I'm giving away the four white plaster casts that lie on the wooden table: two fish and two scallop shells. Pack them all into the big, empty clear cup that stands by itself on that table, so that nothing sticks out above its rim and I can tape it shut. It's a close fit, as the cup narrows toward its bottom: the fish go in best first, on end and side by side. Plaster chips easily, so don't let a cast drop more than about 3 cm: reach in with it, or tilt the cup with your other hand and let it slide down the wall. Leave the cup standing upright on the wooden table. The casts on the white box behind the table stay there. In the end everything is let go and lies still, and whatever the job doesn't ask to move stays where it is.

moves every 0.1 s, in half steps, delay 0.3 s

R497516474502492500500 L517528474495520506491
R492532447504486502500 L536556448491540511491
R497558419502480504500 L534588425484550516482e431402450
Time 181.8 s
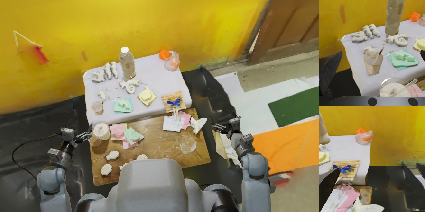C565 R573759364468530590594500534101e596763208 L410756353519526595598498480102e410766197

R492566403502474504500e478434421 L539596416482558518487e425404470
R497576397502474502500e481436434 L542602412480560518480
R495578395502474502500 L539598414482558518486
R490586404502470504500 L546598412482560518480
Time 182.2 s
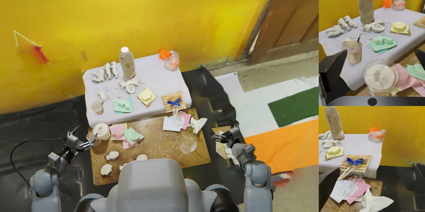C565 R569766350453524585587501549101e592756198 L421769339549536579584505446084e400755193

R485594412503466506500 L548598413482562518486
R481604430503460506500 L548596413484562516480
R478612441503458506500 L550594411482562516486
R482594462505464507500 L545584420484554516483
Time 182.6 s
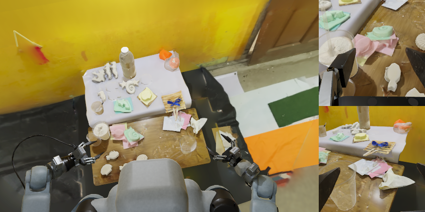C565 R565781330434519572574500568101e592750192 L431788321572551547551507414062e385742197

R487578470503472506500 L540572430486550515489e431440585
R495540487502486502500e539498532 L523542458491528507493e456456558
R500516498e527484511 L505516487496508502500
R498504498
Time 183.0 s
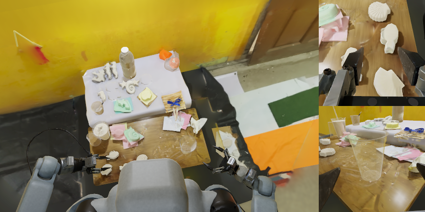C565 R560799320416514552553499585101e598753200 L440805305577563510512501401042e373734208

hold
hold
hold
hold
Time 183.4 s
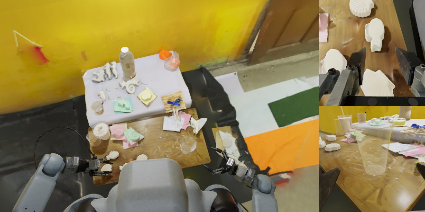C565 R560801320415514551552500586101e602753203 L441807303577564506509499400041e369730215

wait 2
R476508514496500496500 L510524505502502502500
R451516525493500489500 L519548510502506502500
R426514536493498487500 L528552505
R417514543493498487500e508512521 L530546503
R423512540497498494500e505520525 L536538500
R432510533 L536534500
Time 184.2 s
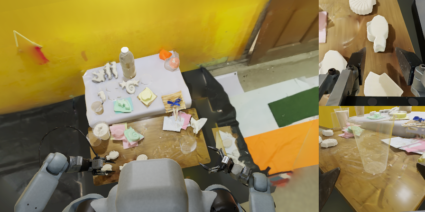C565 R553806324417522551552500585101e602754205 L444813305576564506507501400041e367730219

R442512532500500500493 L524518501
R444510532500500500493 L508506501
R466502520502498502460 L500502502500500500460
R487496509502498502460 L500502500500500500460
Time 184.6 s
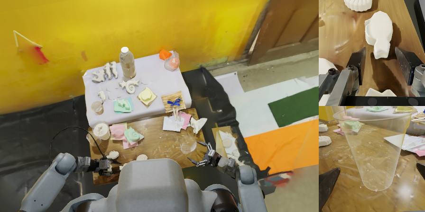C565 R540809331418527550552500585100e602758209 L450820305576564505506500400041e367733223

R500498502500500500460 L500502498500500500470
R500498500500500500460 L500502498500500500478
R500498502500500500460 L500500498500500500478
R500500502500500500460 L500500498500500500478
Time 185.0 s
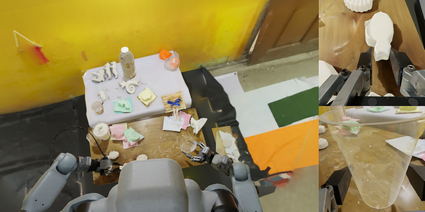C565 R535810334417526550551500586069e601761211 L450820305576564505506500400023e367734223

R494468501 L502474500
R488438501 L504446502500500502490
R465422522520508484490 L531418527497488512490
R443426544538516468490 L559410549494476521490
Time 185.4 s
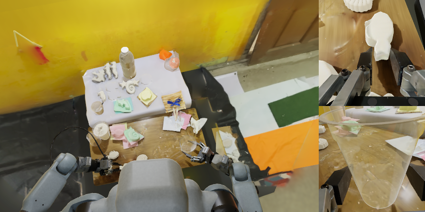C565 R535808334417526550552501586069e600761210 L450819305576564505507500400023e366733224

R422438556550520461490 L583400555493472523490
R417460564555522458490 L584400557495472524490
R415470565557524458490 L583402555498474520490
R444474538533514477490 L558436536499486512490e466394627
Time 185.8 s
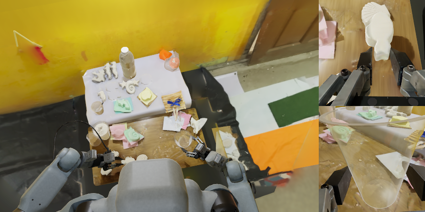C565 R528797342430531564557470576069e595762206 L458803314565575513525495403023e364728229

R442478538533512477490 L536444542499478512490e472346630
R470490533524510478490 L516456536491476525490e492286666
R471492507506502499490e507506513 L503466528491476525490e499302641
R477496524518510486490e504514523 L509446549486462539490e537232703
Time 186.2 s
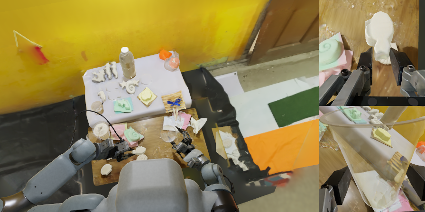C565 R517794353448524582553434553069e584769205 L471791321560578518533496406022e361724247

R453488545538516468490 L510424574482448552490e590162747
R455494529524510482490 L497418588481438566490e630126751
R479500508 L467426601479432584490e674086732
R486502497e525498515 L432450589485438585490e663116670
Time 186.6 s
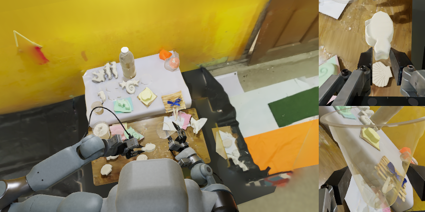C565 R510792359457516589546419537069e581772208 L488782323566573516533491406022e362714266

R465502484498492502490e525498513 L409462577494448578490e644164606
R458488483502490504490 L394480565501456566490e612236542
R475480493504494504490 L397490557505468549490e570336499
R500496502 L454488535506488517490
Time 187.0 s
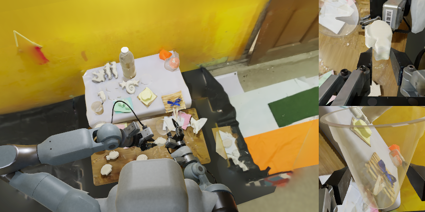C565 R511794361461517591545418535069e579775211 L497774328551585515547487413023e372691289

L494500503
hold
hold
hold
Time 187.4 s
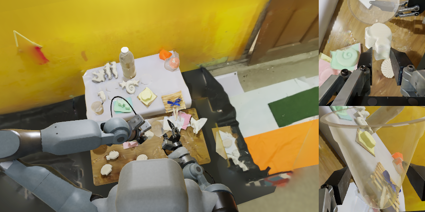C565 R507792360458515590546418535069e580775212 L484773335530593523560500420023e383666294

L518508516
L535516532502498496490
L546530539505500494490
L546538539505500492490e557486548
L545542533505500490490e554488544
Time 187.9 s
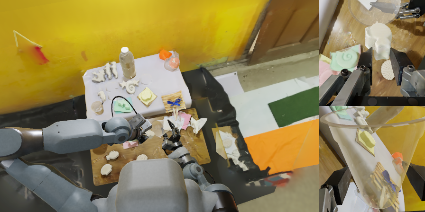C565 R508792360458514590546418535069e580775212 L488774338531592523561500421023e386666297

L533542534509500493490
L529542525509500487490
L528542519510500485490
L521536512510500483490
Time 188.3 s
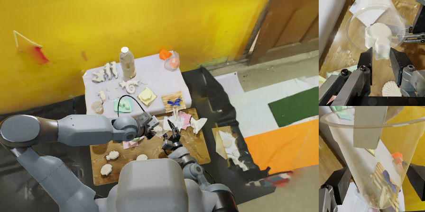C565 R508792360458514590546418535069e580775212 L497781346537589529561500421023e393667306

L519530510512500483490
L512524503505500490490
L508520497
L506508503
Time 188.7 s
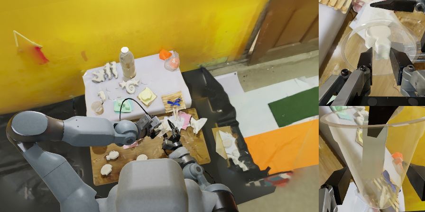C565 R508792360458514590546418535069e580775212 L502787351547580537561501421023e393674310

L504504500
hold
hold
L502500498500500500514
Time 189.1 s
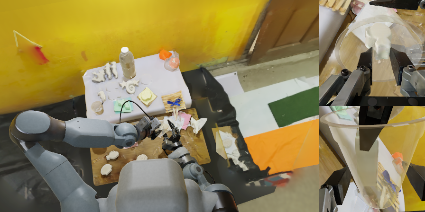C565 R508792360458514590546418535069e580775212 L503789351548580537561500421023e393677311

L502500498500500500506
L502500498500500498505
hold
hold
hold
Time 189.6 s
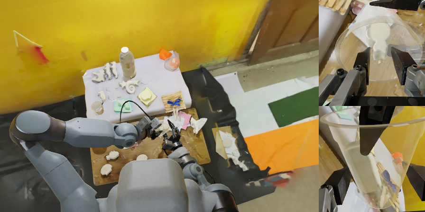C565 R508792360458515590546418535069e580775212 L503789351548580537561500421029e393677311

L481478486
L463454472
L440452461502502498500
L426466454505506494500
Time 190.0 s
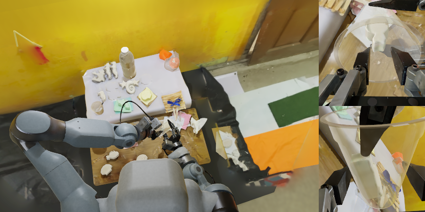C565 R508792360458515590546418535069e580775212 L502788350548580536561499421029e390677308

L399506451505512488500e374566346
L383536449508516483500e372608305
L369556448504512478507
L373554450504512478507
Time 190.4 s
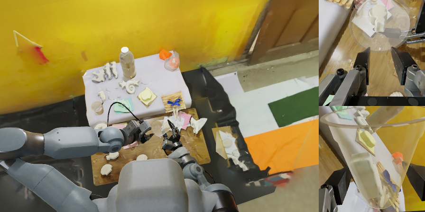C565 R508792360458515590546418535069e580775212 L487781342554575537555501417029e374681285

L367552464508510481507
L369552466508512479500
L367550468508512479500e524570384
L358554471508510481500e511508451
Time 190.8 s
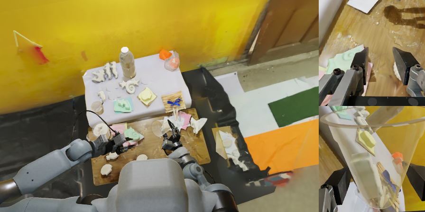C565 R508792360458514590546418535069e580775212 L462792330569565532543498410035e360703246

L355560462508512483500
L353562460508512483500
L373558464505510488500
L390550474503508492500e478422632
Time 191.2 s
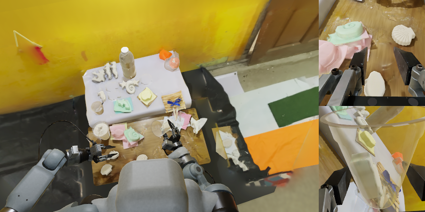C565 R508792360458514590546418535069e580775212 L439799322583549527531499405036e361714229

L437530485e485436605
L471530485495502506500
L495508493
Le500496504
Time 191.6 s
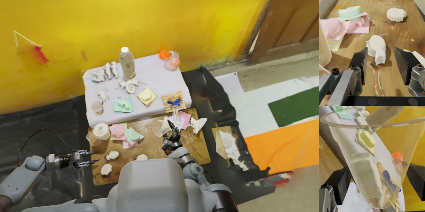C565 R508792360458514590546418535069e580775212 L419807317588541522524500403036e359707240

L499496506e499494510
hold
hold
hold
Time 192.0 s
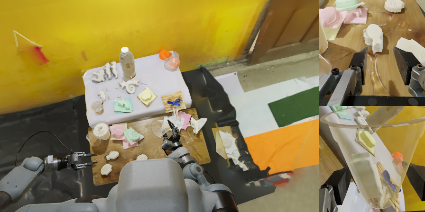C565 R508792360458514590546418535069e580775212 L419808316588542523525500403036e359705244

hold
hold
hold
hold
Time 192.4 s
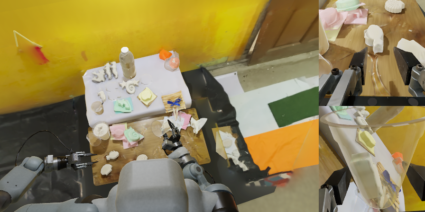C565 R508792360458514590546418535069e580775212 L419808316588542523525500403036e359705244

L517522506e500488552
L535542510e501502570
L548550501
L544544501496502500500
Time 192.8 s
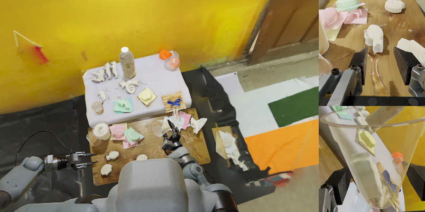C565 R508792360458514590546418535069e580775212 L419809318588542524526501403036e359705247

L546530507
L546524507
L530512499500502498463e501514508
L513502495500502498463e499512492
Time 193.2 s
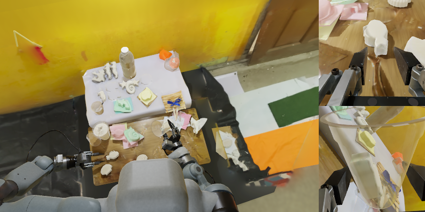C565 R508792360458514590546418535069e580775212 L428817320588542523525500403036e359706257

L498502496498500500474
L498502498498500502475
L498502500500500502475
L498502500500500500475
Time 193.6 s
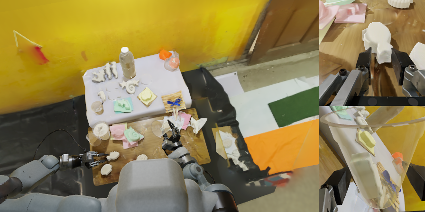C565 R508792360458514590546418535069e580775212 L432819320588541522524500403025e359708259

hold
hold
hold
hold
